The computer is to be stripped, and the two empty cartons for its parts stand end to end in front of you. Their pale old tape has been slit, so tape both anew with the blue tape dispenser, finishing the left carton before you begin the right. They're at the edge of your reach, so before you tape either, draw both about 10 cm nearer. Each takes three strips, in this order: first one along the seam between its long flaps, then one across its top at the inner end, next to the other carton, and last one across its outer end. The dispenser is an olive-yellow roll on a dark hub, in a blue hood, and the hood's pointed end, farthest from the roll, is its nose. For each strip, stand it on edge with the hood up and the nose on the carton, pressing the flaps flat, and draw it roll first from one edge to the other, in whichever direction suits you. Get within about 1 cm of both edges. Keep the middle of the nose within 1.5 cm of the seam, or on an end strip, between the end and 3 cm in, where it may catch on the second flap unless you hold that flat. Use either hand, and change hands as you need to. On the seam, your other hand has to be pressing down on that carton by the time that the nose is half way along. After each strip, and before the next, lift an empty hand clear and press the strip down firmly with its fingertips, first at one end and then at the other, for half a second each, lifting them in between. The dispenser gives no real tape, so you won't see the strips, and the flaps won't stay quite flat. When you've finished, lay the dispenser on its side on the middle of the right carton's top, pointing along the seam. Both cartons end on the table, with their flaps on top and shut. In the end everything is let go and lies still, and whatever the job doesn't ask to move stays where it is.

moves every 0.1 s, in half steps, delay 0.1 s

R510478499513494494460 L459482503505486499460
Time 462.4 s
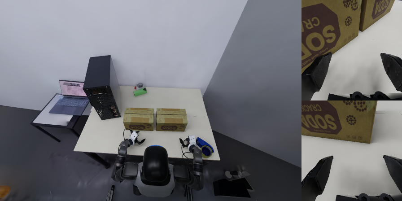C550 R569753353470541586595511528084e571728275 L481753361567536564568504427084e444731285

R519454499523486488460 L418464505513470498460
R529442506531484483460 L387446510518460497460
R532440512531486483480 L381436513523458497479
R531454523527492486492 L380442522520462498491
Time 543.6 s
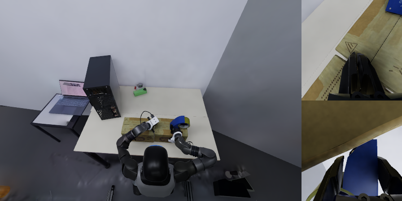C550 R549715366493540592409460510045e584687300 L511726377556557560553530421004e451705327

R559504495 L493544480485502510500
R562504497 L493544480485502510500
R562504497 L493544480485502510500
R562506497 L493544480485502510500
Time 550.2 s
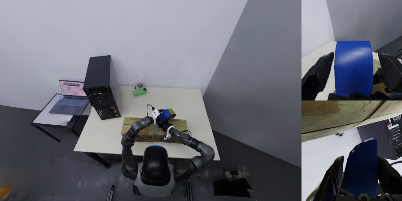C550 R521703369446537575417466457045e581686307 L533686373587510549548507413076e461703330

L537508531
L520504521
L507500511
L499496506503498499460
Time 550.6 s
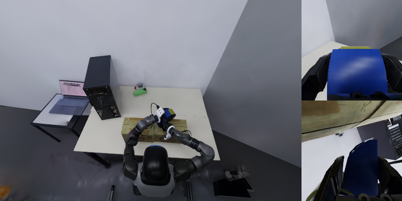C550 R521703369446537575417466457045e581686307 L537688376586511550549507413076e465702332

L499492502503498499460
L499494502503498499468
L499494502503500499473
L500494500503500499473
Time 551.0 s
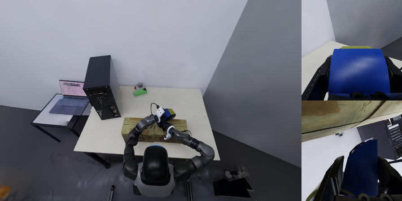C550 R521703369446537575417466457045e581686307 L537688376586511550549507413058e465702332

L500494500503500499473
L499496502
L500496500
L499496502
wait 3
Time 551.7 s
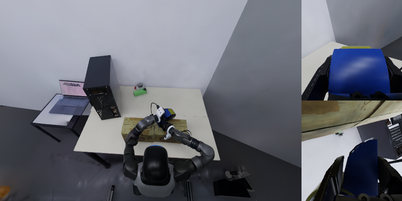C550 R521703369446537576417466457045e581686307 L537688376586511549549508413058e465702332

hold
R500502500498500499518
R500502500498500499518
R501504498498500499515
hold
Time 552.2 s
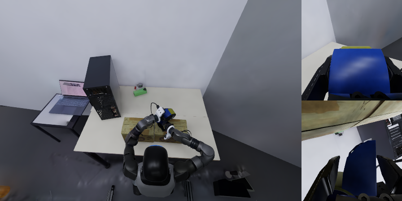C550 R520703369446537575417466456062e581686307 L537687376586510550549508413058e465702332

hold
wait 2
R521486473 L490502513
R539470446 L478502529
R552466435476516525500 L445504526499484502490
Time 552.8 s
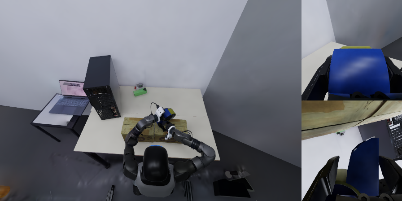C550 R527699364449538577415466460062e582682300 L534687379586510551550508414058e462702331

R549476441451532552500 L420506513499468502490
R531492463436542574460 L406504494499460502490
R516504481433544582460 L410500484498462499490
R495522504432544583460 L406500486500460500490
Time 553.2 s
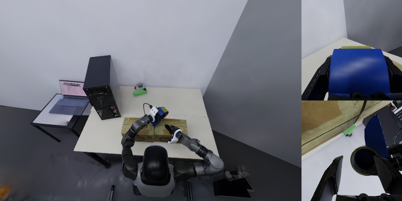C550 R533699358450543575428432491029e585679292 L520688381573512567567508426058e457705329

R491532520433546582479 L405502488498458499490
R482540527433546582492 L402504489497458501490
R487542527432548581500 L402506489497458501490
R487538527433550579500 L399508490496458502490
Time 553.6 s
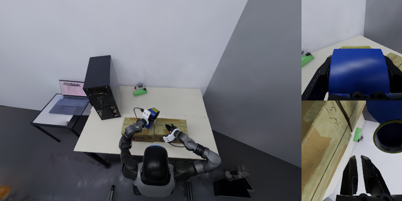C550 R529706360446547570471412537006e583683299 L503688380553512584584508446058e453709326

R485534529432552576500e483546557 L402510489496458502490
R482528527429554570500e470546566 L438510491496474502490
R480518526427556564500 L474510494499490502490e474498485
R480512526423556559500 L497510498e475496488
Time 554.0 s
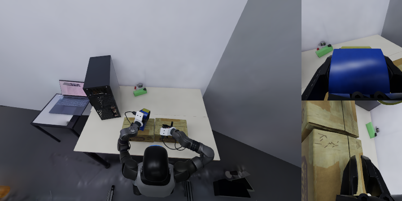C550 R522713363446554564529441575006e577691311 L490688379536512593593509463058e449710323

R480516523422554558500 L501512498
R478516522419554559500 L511514497496504500490
R476514521421554560500 L503514499
R475524518447534539500 L502510501
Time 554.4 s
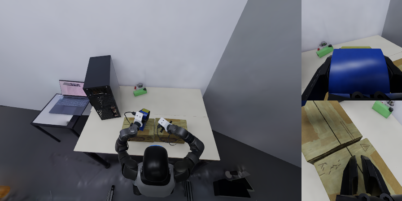C550 R516716366445563555566493575006e569696320 L490688379537512592592509462058e447709323

R476536514475514518500 L500508500
R485542510 L500504500
R491544507 Le489494496
R504550493 Le489492496
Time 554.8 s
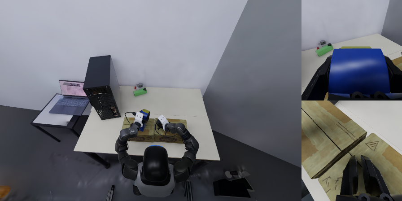C550 R514723367444565552570502571006e566701321 L491689379537513592592509462058e447709322

R510560478
R512554475
R511546477494498490500
R511546477488498486500
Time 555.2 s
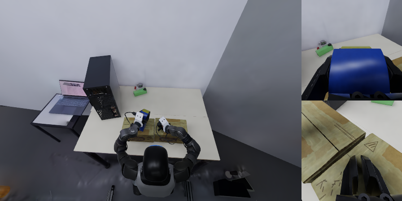C550 R514724368441556558570500571006e568705318 L491689379537513592592509462058e446709322

R512546479487498487500
R512546479485496486500
R512546479485496486500
R512548479485496486500
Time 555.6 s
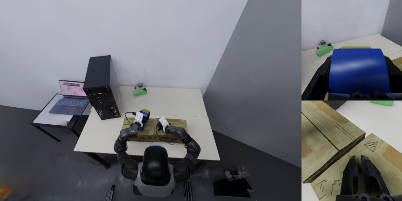C550 R514724368441556558570500571006e569705318 L491689379537513592592508462058e446709322

R510546478487498487500
R510546478487498487500
R510546478487498487500
R501518491487498487500
R492488502487498487500
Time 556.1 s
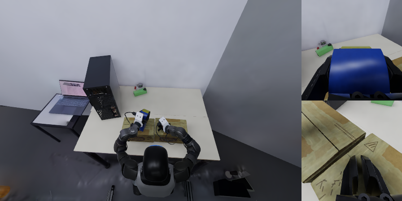C550 R514724368442557558570499571006e568703320 L491689379537513592592509462058e446709322

R493462500485498489500
R497434498490498497500
R541446494497508501500
R582476490497516501500
